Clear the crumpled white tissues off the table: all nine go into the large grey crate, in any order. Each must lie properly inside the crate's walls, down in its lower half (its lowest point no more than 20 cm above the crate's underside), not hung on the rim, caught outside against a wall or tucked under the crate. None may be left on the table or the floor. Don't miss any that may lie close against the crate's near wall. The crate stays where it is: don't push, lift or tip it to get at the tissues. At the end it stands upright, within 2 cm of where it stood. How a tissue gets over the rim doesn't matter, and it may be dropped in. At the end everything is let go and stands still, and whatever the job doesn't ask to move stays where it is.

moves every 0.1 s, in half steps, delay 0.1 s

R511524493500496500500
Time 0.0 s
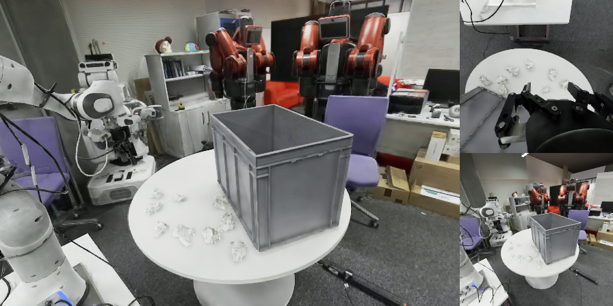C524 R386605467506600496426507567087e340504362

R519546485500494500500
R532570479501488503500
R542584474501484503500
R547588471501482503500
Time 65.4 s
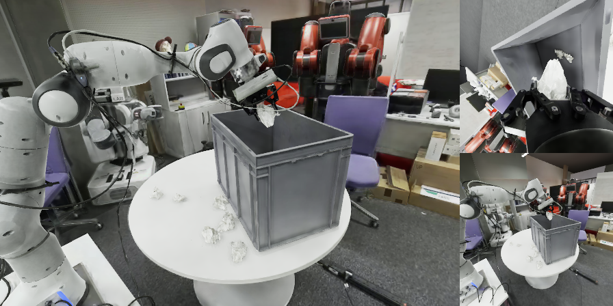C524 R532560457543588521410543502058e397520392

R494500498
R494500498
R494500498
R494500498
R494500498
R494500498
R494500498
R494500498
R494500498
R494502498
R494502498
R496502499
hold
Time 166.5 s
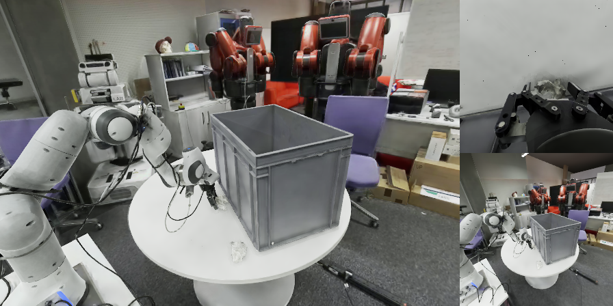C524 R470683492526596508490495599086e402544420

hold
hold
hold
hold
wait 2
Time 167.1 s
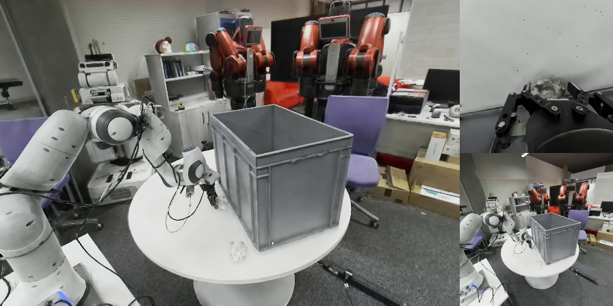C524 R470683493526596508488495599086e402544420

hold
hold
R500500500501500503460
R500500500501500503460
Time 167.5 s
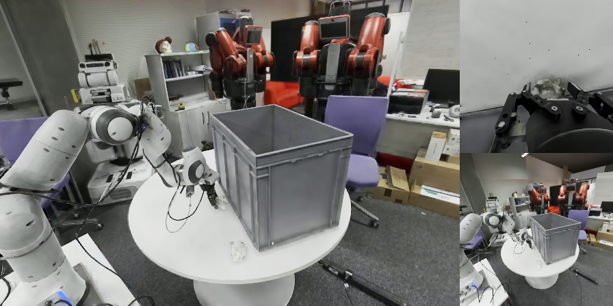C524 R470683493526596508488495599085e402544420

R500500500501500503460
R500500500501500503460
R496502499501500503460
R496502501501502503460
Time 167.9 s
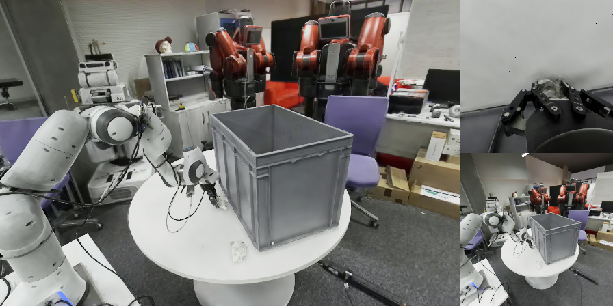C524 R471682492527596508487495599055e402544419

R494502500501502503460
R493502502
R494502500
R496502501
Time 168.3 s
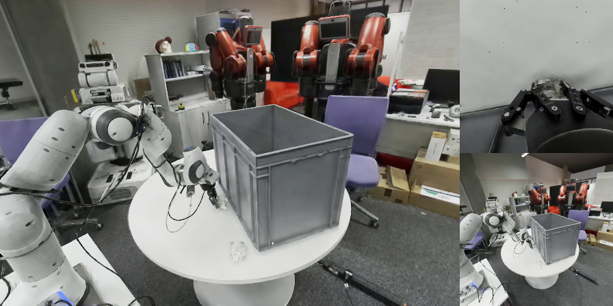C524 R471682493526596508488495599055e402544419

R496502499
R496502499
R496502499
R496502499
R496502499
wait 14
R493476496
R487452494
R481412488
R476374482499498497490
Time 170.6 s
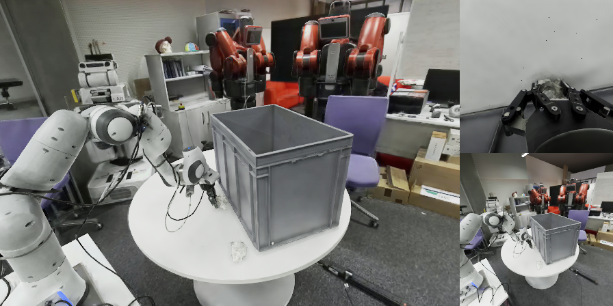C524 R469682493525596509488494599055e401543418

R481336473499494496490
R490360472499496496490
R490354465499494496490
R491352461500492494490
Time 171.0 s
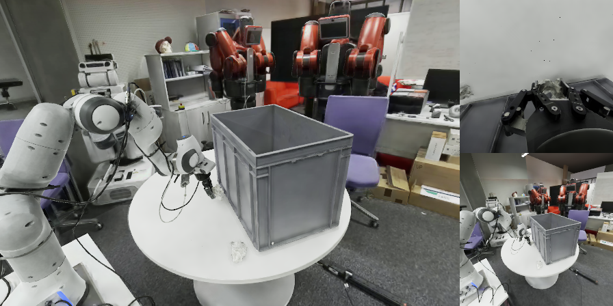C524 R466666493526596510486494599055e396532413

R491338461502490492490
R495324458503488490490
R495362463501492492490
R496362461501492492490
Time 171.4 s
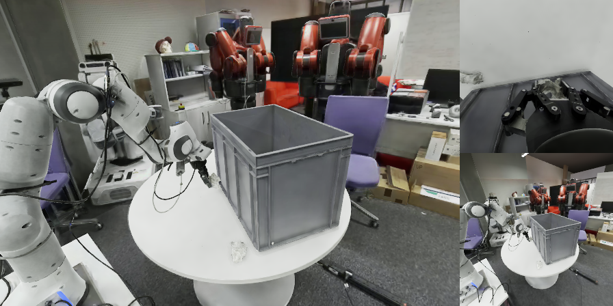C524 R464647490528595513481493598054e389521405

R496358461501490490490
R500342462504488489490
R502326456504486487490
R502362461501492490490
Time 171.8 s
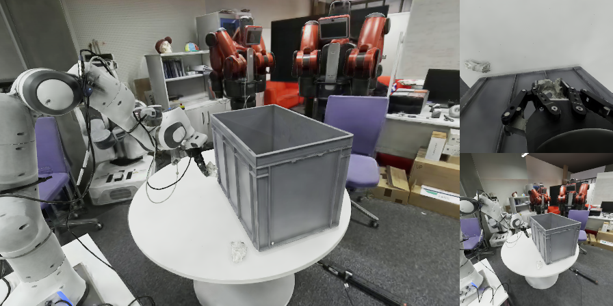C524 R463629487530594516475492596054e381513396

R500362460502490488490
R502358463502490488490
R504342461502486486490
R511326459503486484490
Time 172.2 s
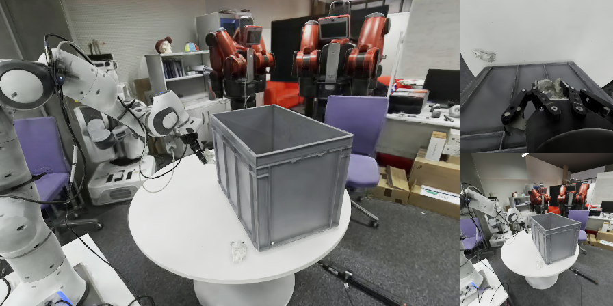C524 R463611484533592519468492594054e371508388

R510362463502492488490
R514362464502492488490
R529358469502490486490
R545344472505488485490
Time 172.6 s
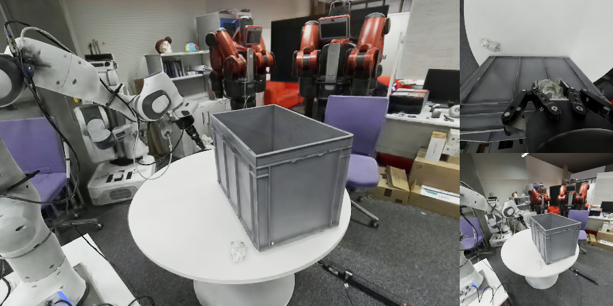C524 R463593481536590522462492592054e363505381

R572334479505488485490
R562370482502492488490
R575374489502492488490
R594388501502492488490
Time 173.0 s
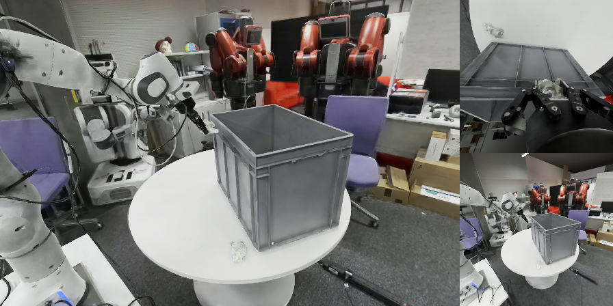C524 R469575478540588527455493589054e360504378

R621386510502490488490
R635408516502492488490
R639430524503494490490
R636450529502494492490
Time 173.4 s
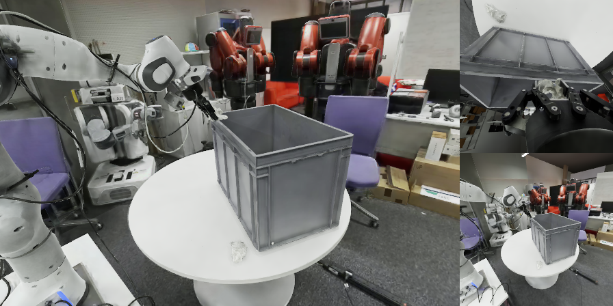C524 R481563479543585530450495586054e364505380

R606462524502496494490
R604466523500498494490
R604466523501498492490
R612464524501498492490
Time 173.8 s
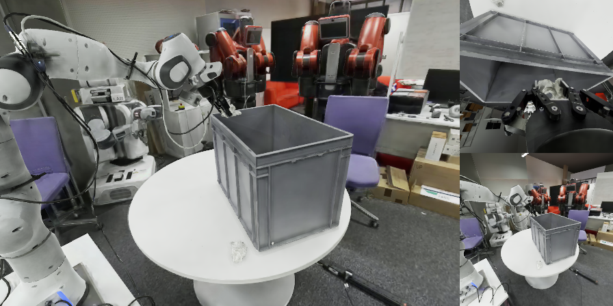C524 R494562483544584532447496585053e374508386

R596466516500498494490
R594470516
R586472515
R582472514502500494490
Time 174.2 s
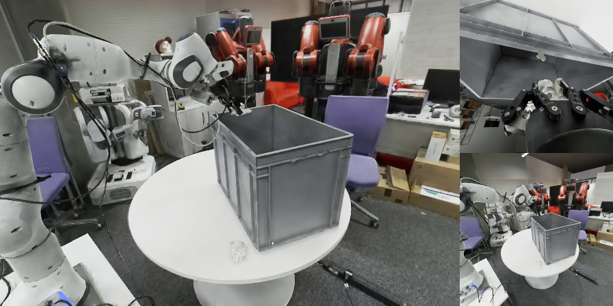C524 R504562486544584532446496584053e382512391

R574472511
R563472506
R556472503
R550470501
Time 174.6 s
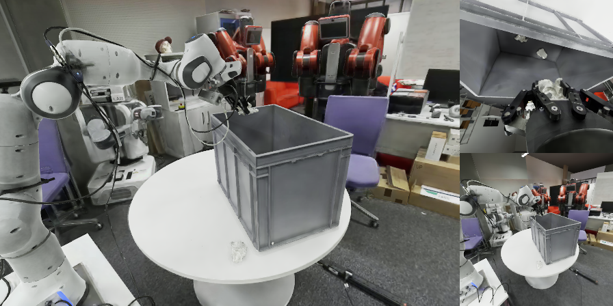C524 R511563489545583533445496584053e388516394

R546470500
R547470498
R545472498
R545472498
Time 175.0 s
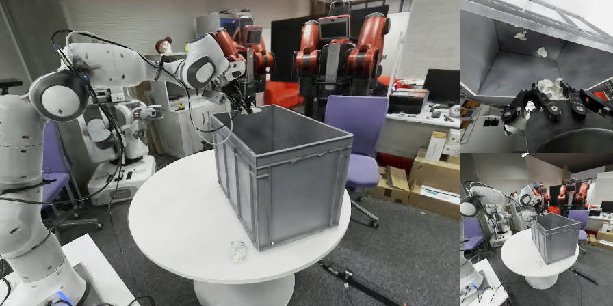C524 R514563490545583533445496584053e391518396

R541472496
R537470495
R532470493
R528470492
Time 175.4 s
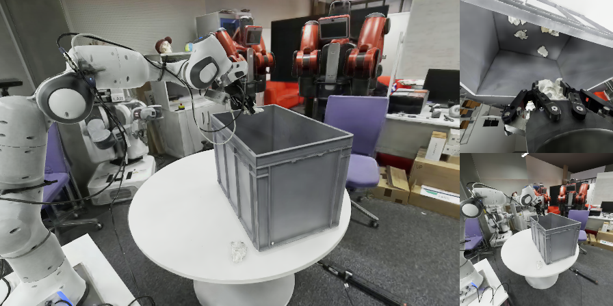C524 R517563491545583533445496584053e393520397

R524470491
R524470491
R521472492
R516478495
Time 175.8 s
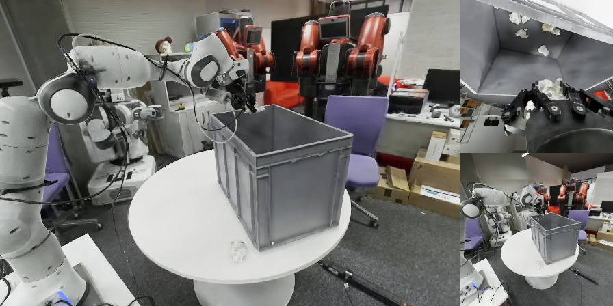C524 R518561490545583533445497584053e394520397

R509488499
R504496501
hold
hold
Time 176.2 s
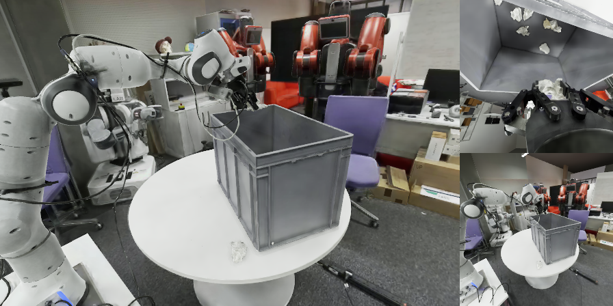C524 R520559489546582533446497584053e394521398

hold
hold
hold
R496500499500500500534
R494500498500500500534
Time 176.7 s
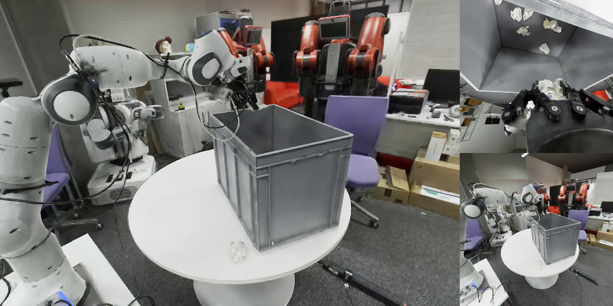C524 R520559489546582533446497584053e395521398

R491500495500500500534
R488502492500500500525
R473504479500500500511
R459506466
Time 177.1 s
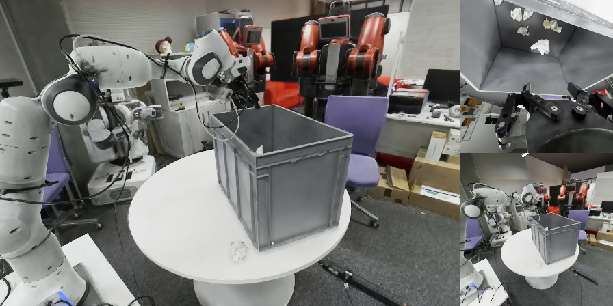C524 R520559489546582533446497584087e394521397

R438510446
R422512429498498499500
R413512419
R406518413496498501500
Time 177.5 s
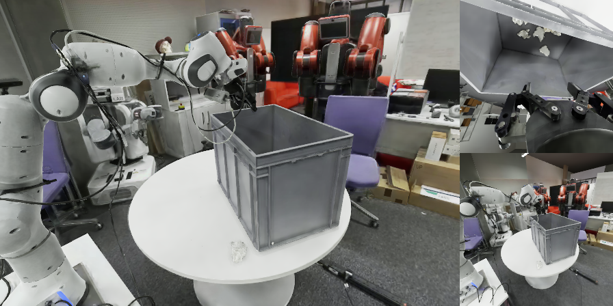C524 R516561485546583533445498584086e390517394

R403522410496498501500
R403528410496496501500
R423524427
R425528425496498499500
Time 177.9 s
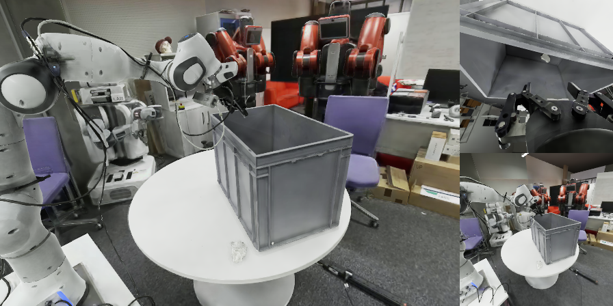C524 R506563476544584531444499583086e380510387

R426532424494498498500
R421538418494496498500
R434530430
R435534427497496497500
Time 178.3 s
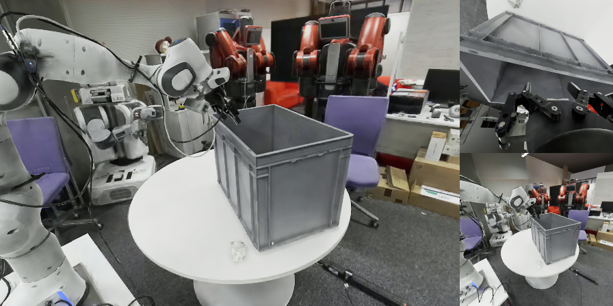C524 R498567467543585529442501582086e372507382

R434538424496496499500
R430546417494496498500
R442536431
R442540431497498497500
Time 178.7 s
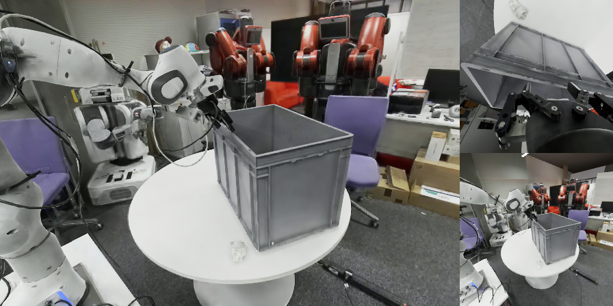C524 R492573459542587527440504580086e365505377

R443546429495496496500
R443556423494496498500
R451544436496496499500
R454548435496496499500
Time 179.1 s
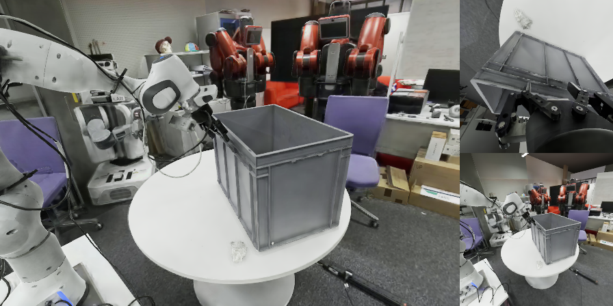C524 R486580451541588525439506579086e361504374

R456554435495496496500
R458564430495494496500
R462552442495496496500
R467556441494496498500
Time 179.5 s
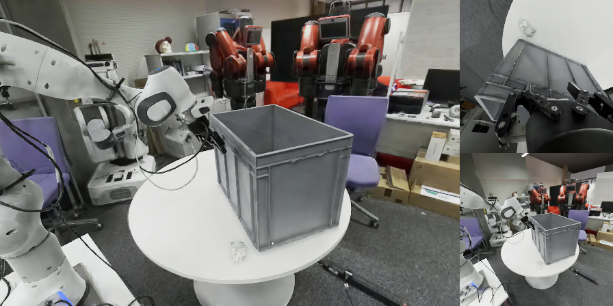C524 R483589443540589523437508577086e358503372

R468560441494496498500
R472570436492494498500
R475554448495496496500
R481560450495496496500
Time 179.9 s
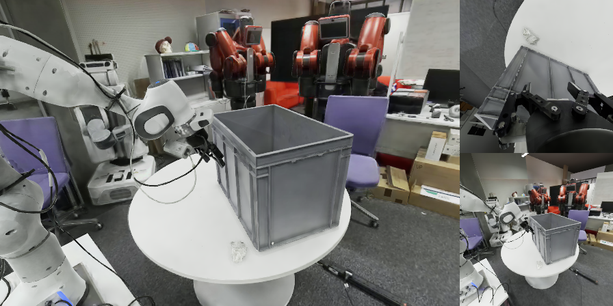C524 R481598436538590521435510575086e358503371

R486566451495494496500
R492580447492494498500
R495568458494496498500
R498574461494496498500
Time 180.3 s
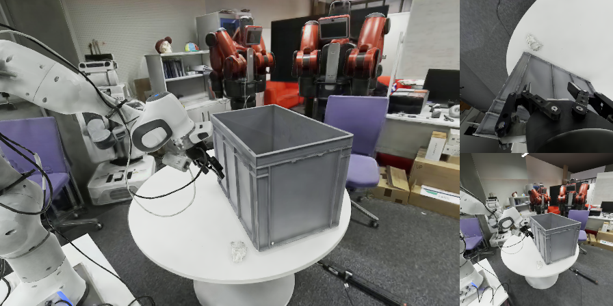C524 R480607430538591519433513573086e359503371

R502578463494494498500
R503588457492494499500
R501572465494496498500
R503576465494496498500
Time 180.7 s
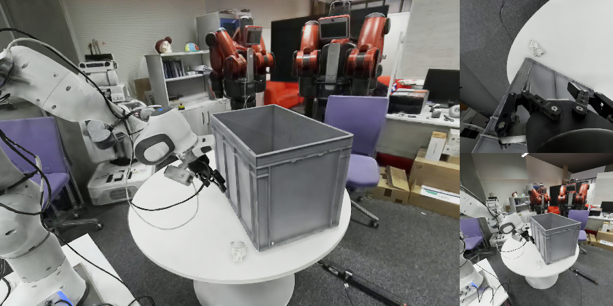C524 R480618425537592517431515570086e364504373

R501578465496496499500
R502588461494494500500
R500570466496496499500
R502574467496496499500
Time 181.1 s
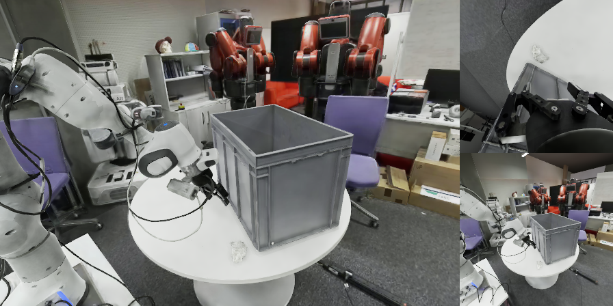C524 R482629420535592515429516568086e371506377

R502578467494496498500
R503588463494496498500
R502570469494498498500
R505576470494496498500
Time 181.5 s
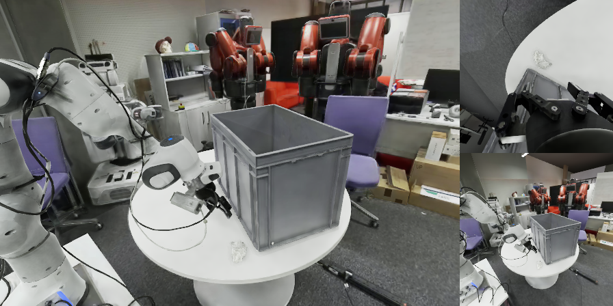C524 R483640416534593514427517566086e379508380

R508578475
R511582478496496499500
R512568483
R514564488
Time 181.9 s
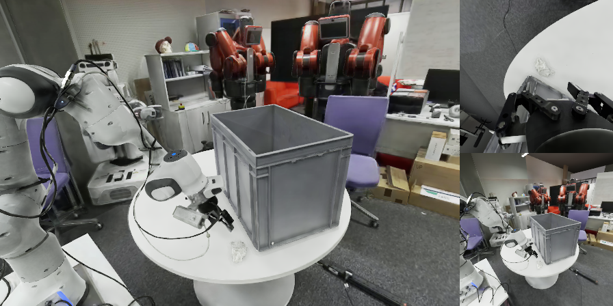C524 R484651412534593512426518564086e387512383

R514554494
R514546496499498497500
R511540497
R509534497
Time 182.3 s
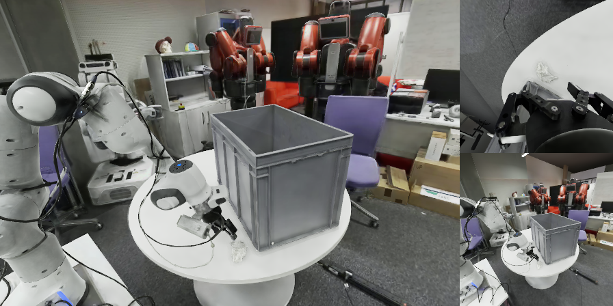C524 R486659410533594511425519564086e395517384

R506528500
R504522499
R504520499
R503518499
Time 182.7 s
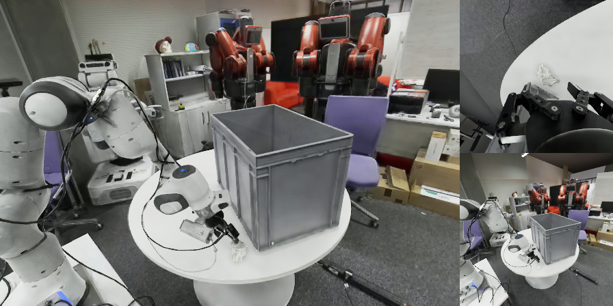C524 R487663410533594511425519564086e399519385

R503520499
R501514498
R500510500
hold
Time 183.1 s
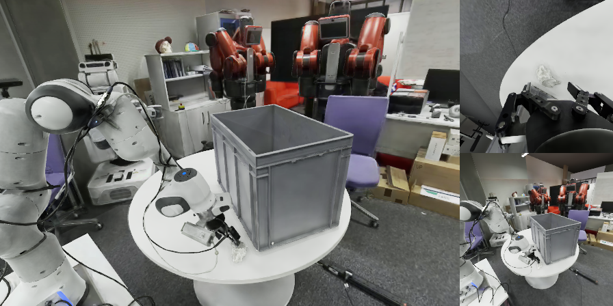C524 R488666410533594511425519564086e401521385

hold
hold
hold
R494500498
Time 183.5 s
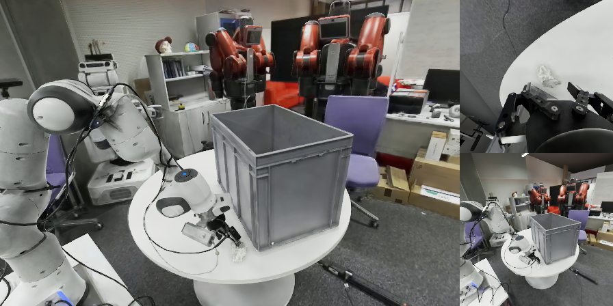C524 R488666410533594511425519564086e402521385

R493500496
R493500496
R492500498
R492498498
